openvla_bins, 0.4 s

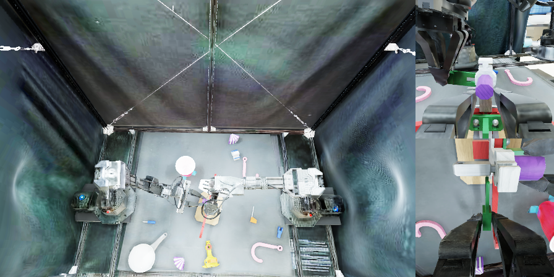R 38 244 1102, -2 36 93, -96 -26 8, 9. L -18 292 1086, 97 22 -8, -23 88 -42, 20. Camera 1240, 1 -44 -90

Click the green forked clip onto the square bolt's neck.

128 127 127 126 128 126 0 129 128 128 128 128 128 38
